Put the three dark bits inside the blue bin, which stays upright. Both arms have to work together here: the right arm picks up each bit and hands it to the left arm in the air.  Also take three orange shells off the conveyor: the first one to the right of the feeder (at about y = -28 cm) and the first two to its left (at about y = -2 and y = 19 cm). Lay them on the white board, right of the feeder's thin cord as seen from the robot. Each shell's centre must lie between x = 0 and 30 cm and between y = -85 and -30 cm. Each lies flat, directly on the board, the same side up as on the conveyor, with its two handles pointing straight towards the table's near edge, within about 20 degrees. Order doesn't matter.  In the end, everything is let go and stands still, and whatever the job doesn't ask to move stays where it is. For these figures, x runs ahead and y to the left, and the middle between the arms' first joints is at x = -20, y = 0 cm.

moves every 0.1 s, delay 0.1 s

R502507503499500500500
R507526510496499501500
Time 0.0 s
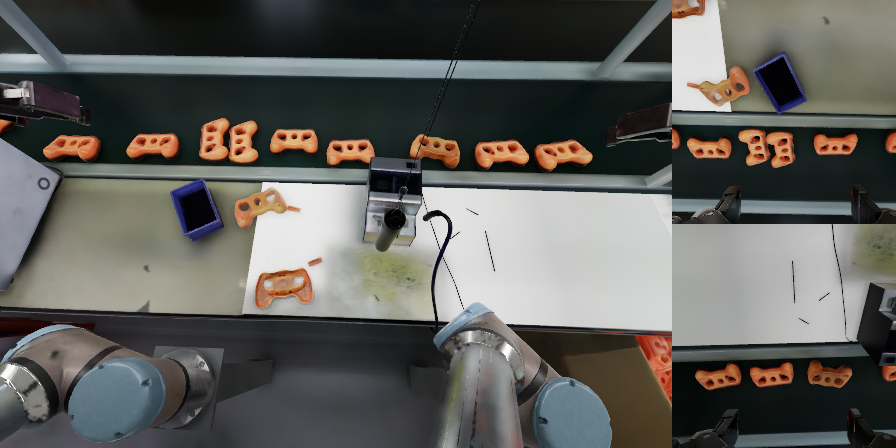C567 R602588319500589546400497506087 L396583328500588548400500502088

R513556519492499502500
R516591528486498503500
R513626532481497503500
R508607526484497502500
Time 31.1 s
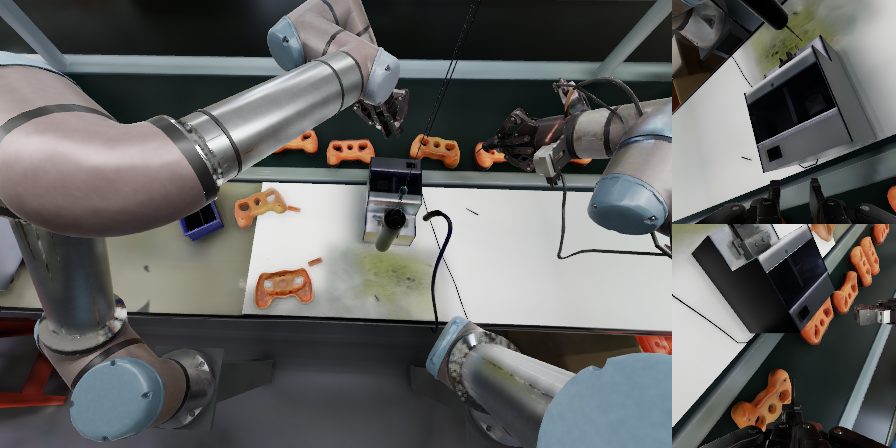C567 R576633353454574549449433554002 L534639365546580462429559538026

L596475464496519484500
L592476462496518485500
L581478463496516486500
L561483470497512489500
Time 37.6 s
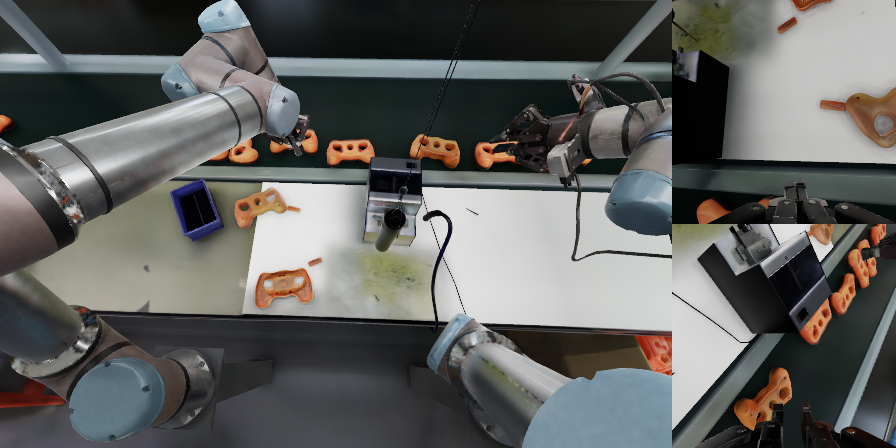C567 R579629350454574549450433554016 L465656364529595486404529502003

L368530458504473518497
L393524464503478514497
L385527454504476516497
L387527448503476516497
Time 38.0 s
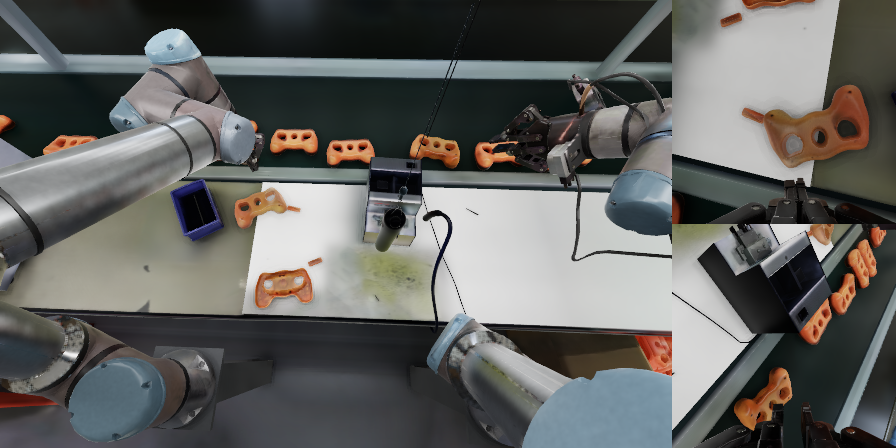C567 R579629350454574549450433554016 L440661357519598493403518485003

L386528442503475516497
L412522453503481513497
L422520454503482512497
L437517460502485510497
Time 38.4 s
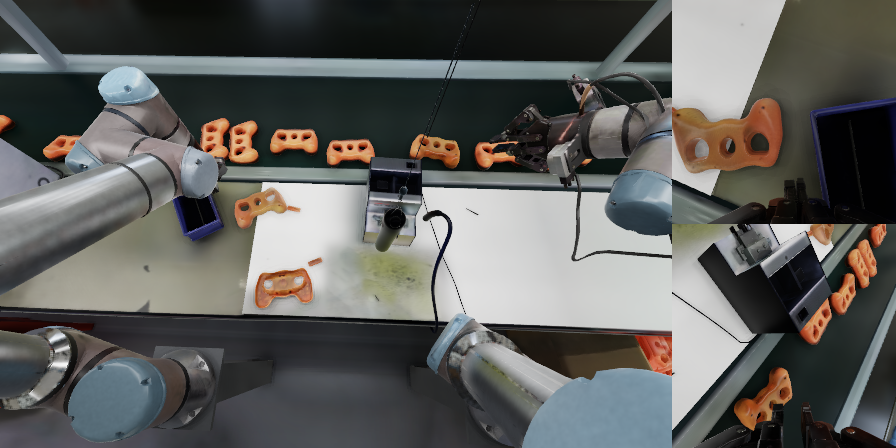C567 R579629350454574549450433554016 L412668344506600498406505466003

L451513467502488508497
L467509477501492505497
L480505486501495503497
L490502493
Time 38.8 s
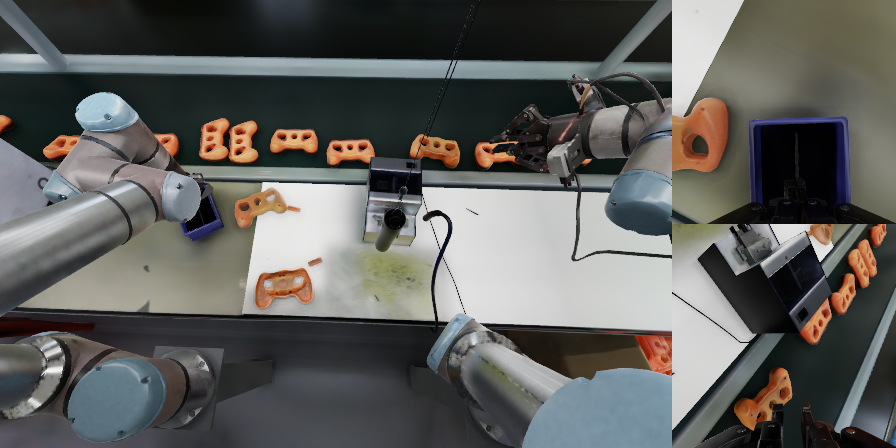C567 R579629350454574549450433554016 L402671337501600499409501458003

L495501497
L498500499
hold
hold
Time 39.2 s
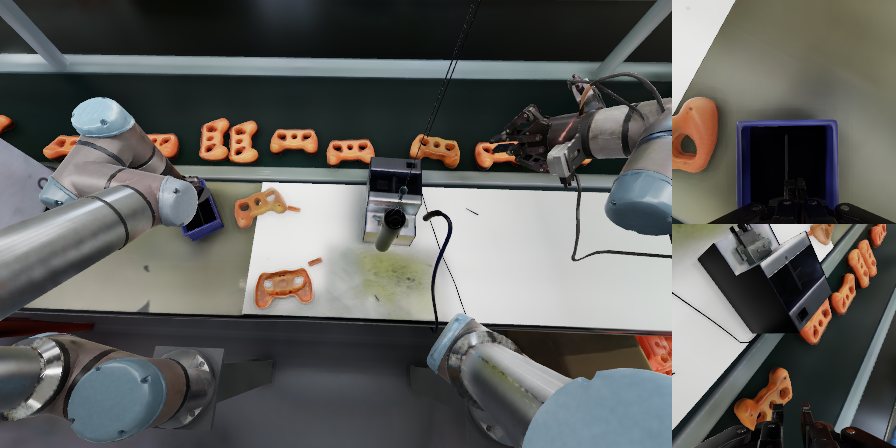C567 R579629350454574549450433554016 L400671336500600500410500456003

R500501500499501500500
R501505500497503500500
R502511499494505501500
R504519498490508502500
R505526496486512502500
R506534495482516503500
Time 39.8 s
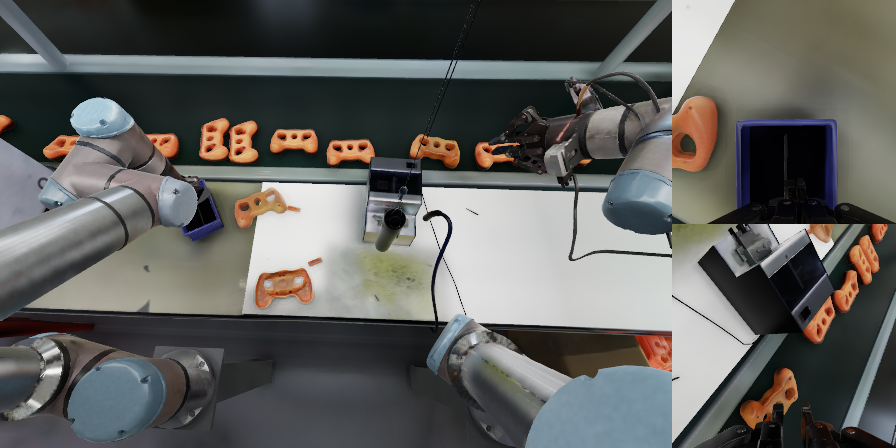C567 R579631350456576547452435559016 L400671336500600500410500456003

R508540494479519503500
R509546492476523502500
R511550491474526502500
R512553489473529501500
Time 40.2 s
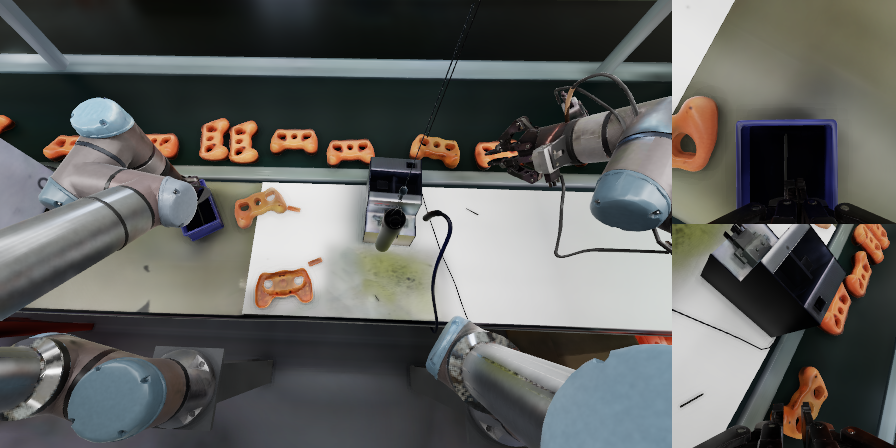C567 R581640349460582540464446576016 L400671336500600500410500456003

R513555487472531499500
R514556486472533498500
R515556485473535496500
R515554484474536495500
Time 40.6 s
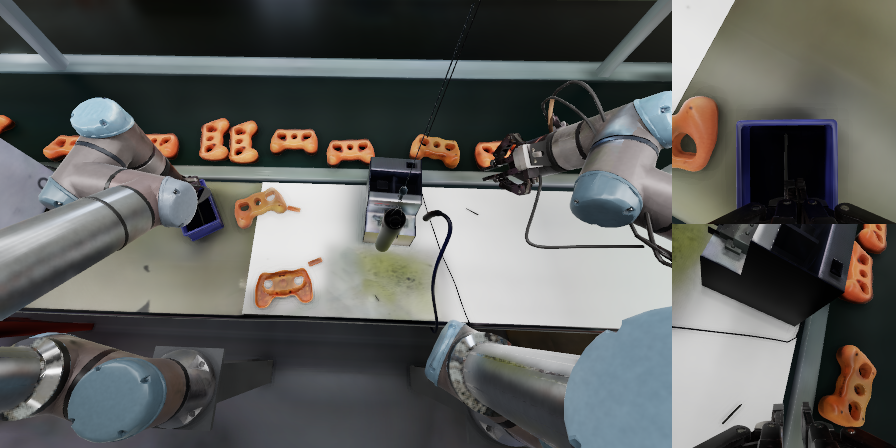C567 R584653346469591529486466593016 L400671336500600500410500456003

R516552484476536493500
R516550483478536492500
R516547483480535491500
R515543484482534490500
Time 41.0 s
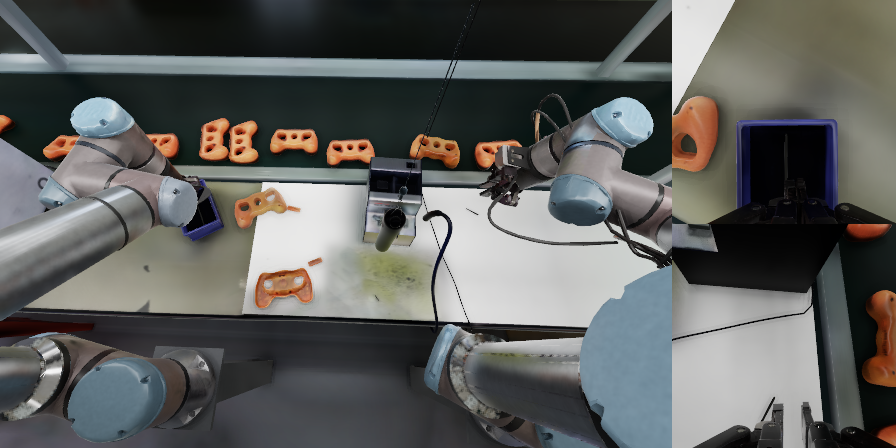C567 R588668341482597515517488598016 L400671336500600500410500456003

R515539485484532490500
R513534486487529490500
R512529488489526490500
R510524490491522491500
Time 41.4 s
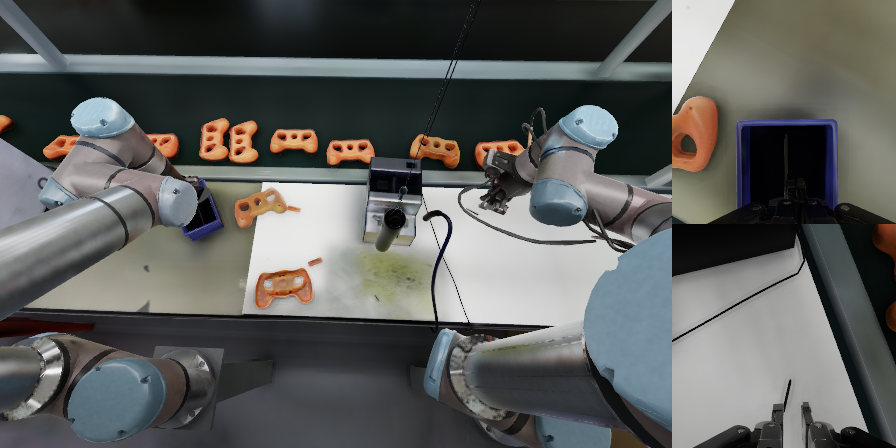C567 R591676338491599506539497592016 L400671336500600500410500456003

R509519492493518492500
R506514494495513494500
R504509496497508496500
R502505498499504498500
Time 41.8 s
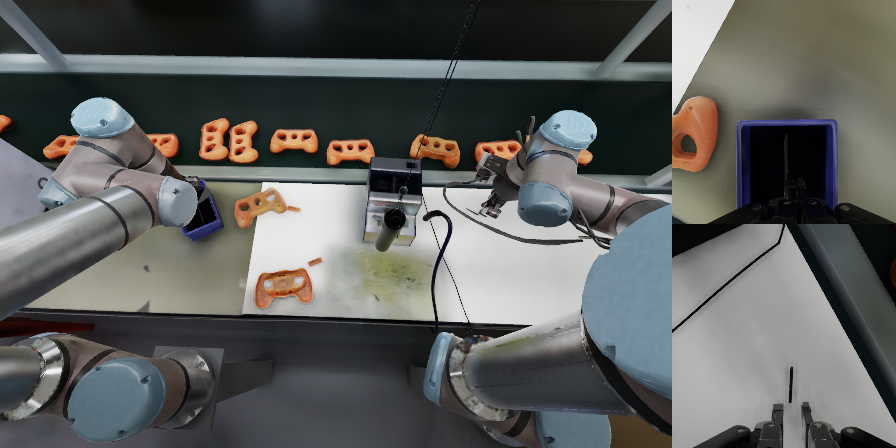C567 R593681336499600501553500585016 L400671336500600500410500456003

R501503499
hold
hold
hold
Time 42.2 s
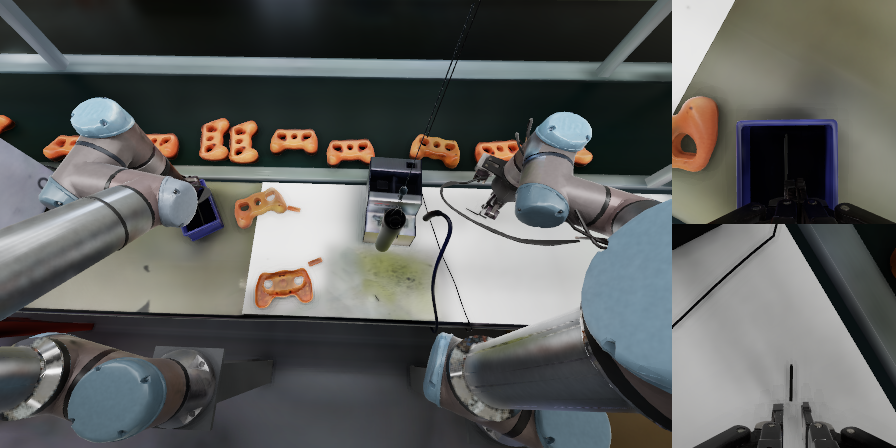C567 R593682336500600500555500583016 L400671336500600500410500456003

hold
R498502501 L500504500
R496504502 L500508500
R494507503 L500512500
R493510503 L499515499
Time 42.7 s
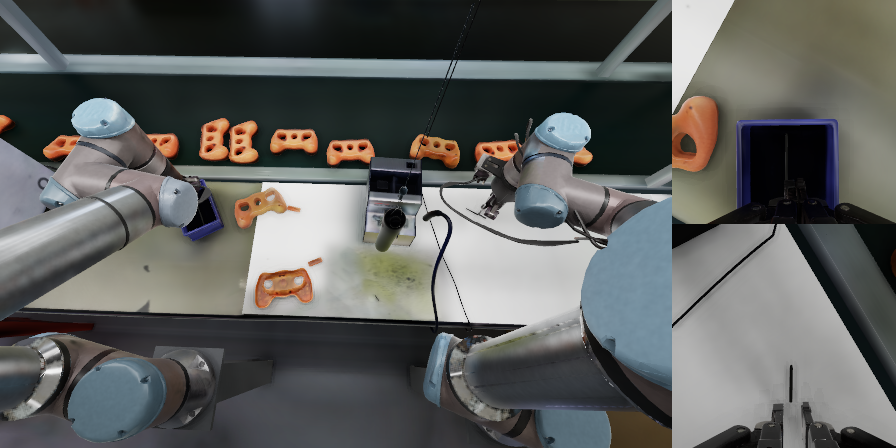C567 R593682336500600500555500583016 L400672336500600500410500456003

R495512502 L499516499
R496513501 L499517499
R498512501 L500517499
R498511500 L500517499
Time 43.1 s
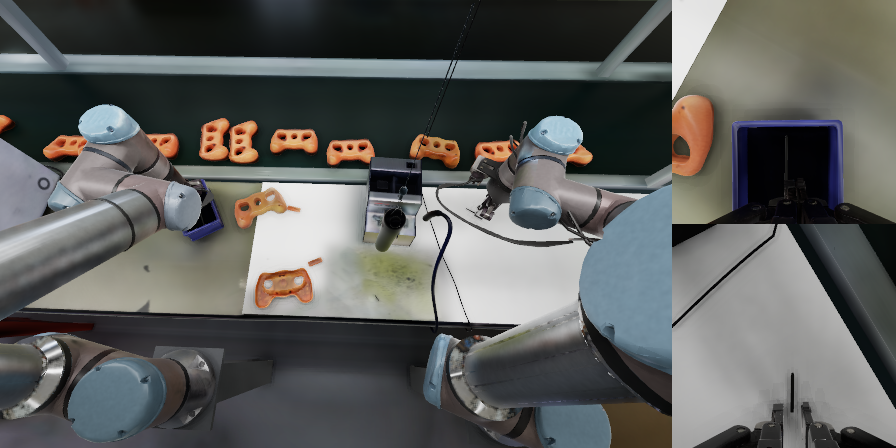C567 R592685336500600500555500583016 L400675336500600500410500456003

R499508500 L500517500
R499506500 L500517500
R499504500500499500494 L500514500
R499502500500500500494 L500510500
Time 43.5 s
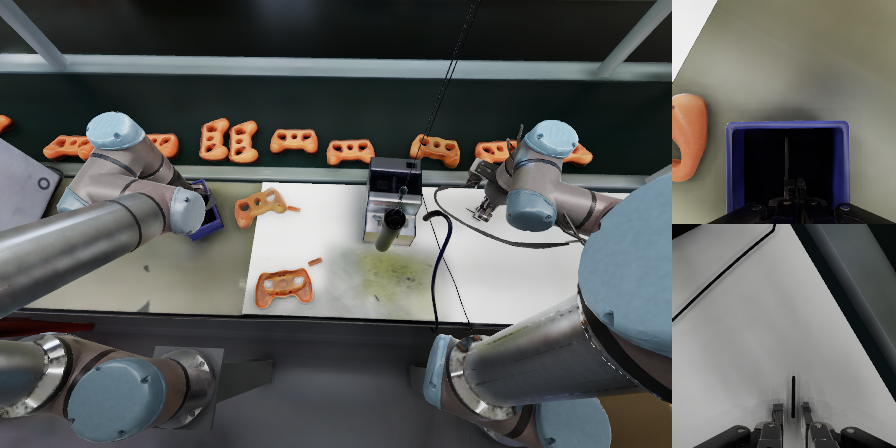C567 R592687336500600500555500583016 L400679336500600500410500456003

R499501500500500500490 L500506499500500500524
R500500500500500500490 L500503499500500500524
R500500500500500500492 L500501499500500500524
R500500500500501500493 L500500500500500500524
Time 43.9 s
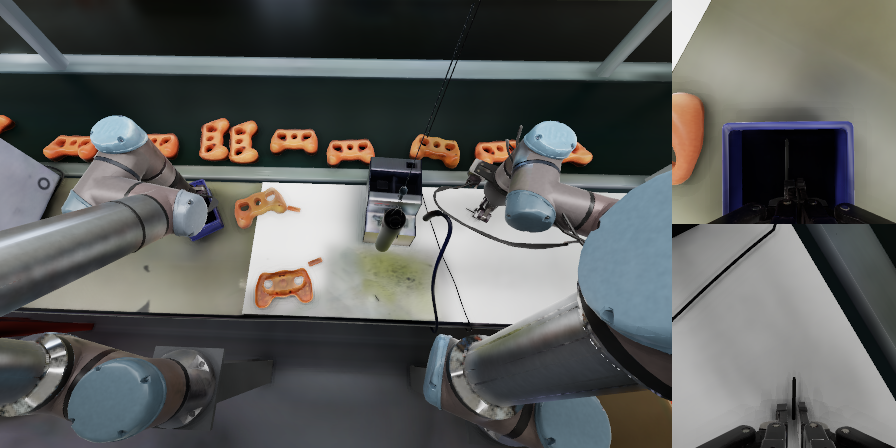C567 R591688336500600500555500583009 L400681336500600500410500456008

R500500500500501500493 L500496500500500500512
R500500500500501500494 L500492500
L500490500
L500487501
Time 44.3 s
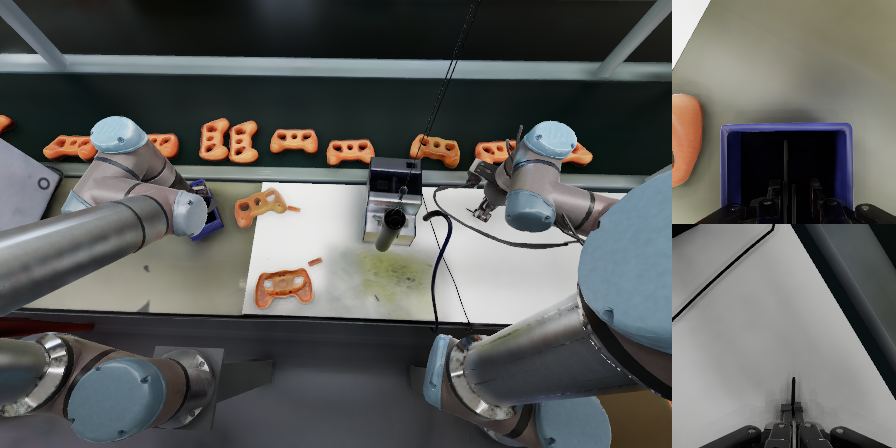C567 R591688336500600500556500583003 L400681335500600500410500456026

L500486501
L500487501
L500488501
R500495500 L500486501
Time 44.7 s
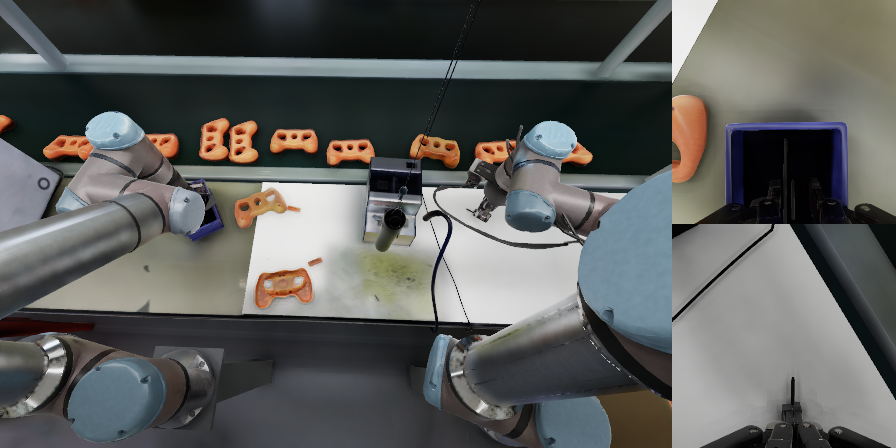C567 R591688336500600500556500583002 L400678335500600500410500456026

R500490500 L500483501
R500485500 L500481501
R500481501 L500479501
R500484501 L500483501
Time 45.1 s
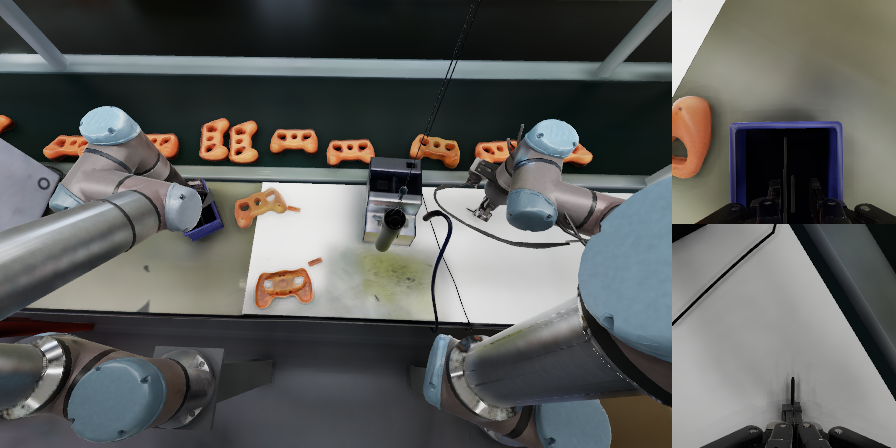C567 R591685336500600500556500583002 L400674335500600500410500456026

R500489501 L500488501
R500493501 L500492501
R501496501 L500495501
R501497501 L500497501
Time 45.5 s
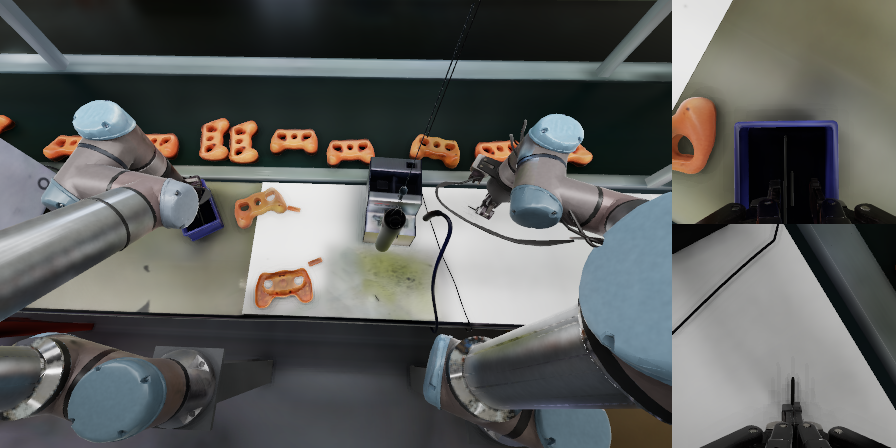C567 R591683336500600500556500583002 L400672335500600500410500456026

R501498501 L500497501
L500498501
hold
hold
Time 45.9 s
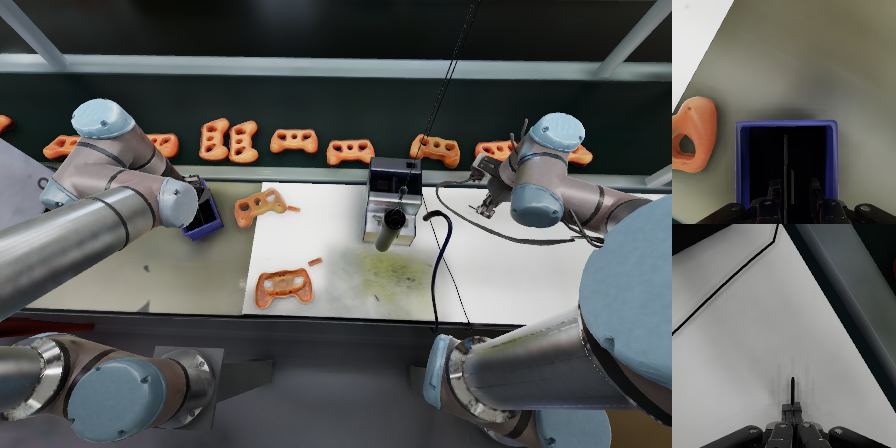C567 R591683336500600500556500583002 L400671336500600500410500456026

hold
R500504500
R500508500
R500508500
R499511499
R499512499
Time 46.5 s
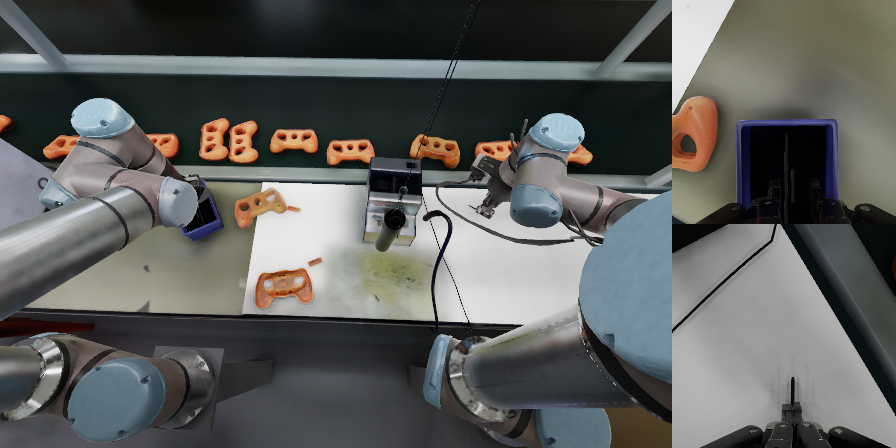C567 R592683337500600500556499583002 L400671336500600500410500456026

R499512499
R499511499
R499510499
R499507499499500500514
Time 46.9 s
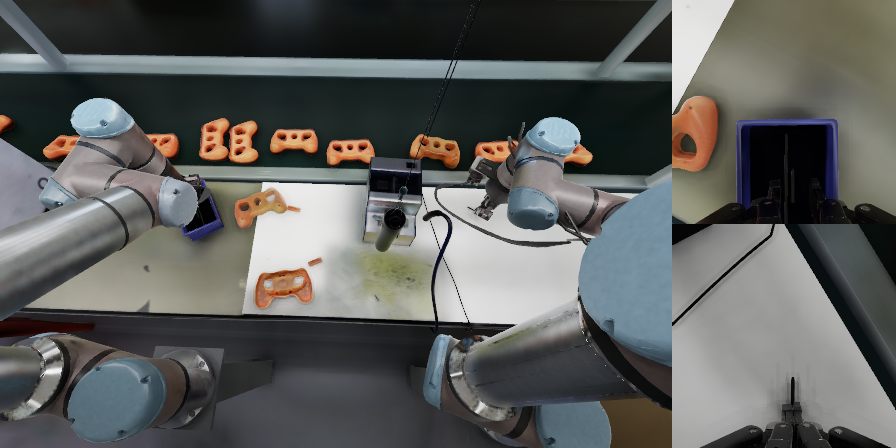C567 R592686337500600500556499583002 L400671336500600500410500456026

R499505499499499500507
R499504499499499500507
R499504499500499500507
R499503500500500500493
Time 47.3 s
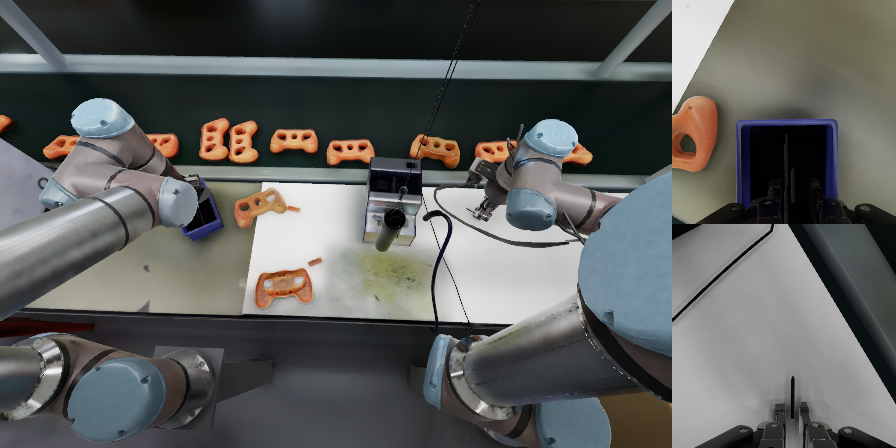C567 R592687336500600500556500583011 L400671336500600500410500456026

R499503500
R499502499500500500495
R499502499500501500495
R499501499500501500494
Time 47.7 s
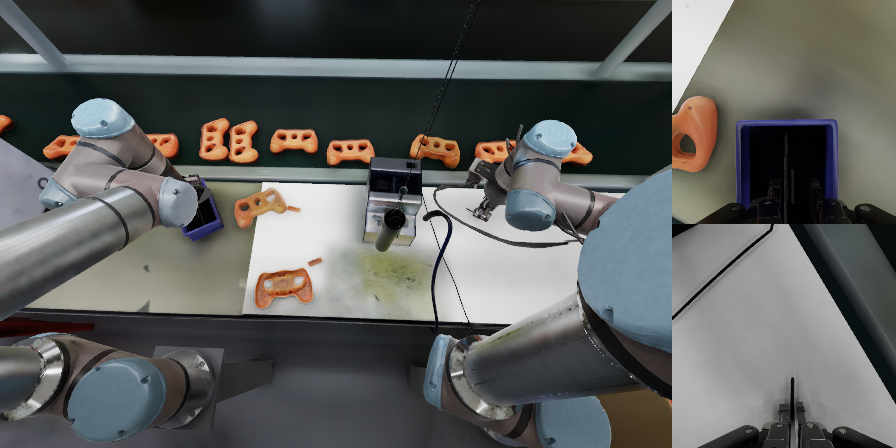C567 R592687337500600500555500583006 L400671336500600500410500456026

R500501499500501500494
hold
R500499499
R500496499
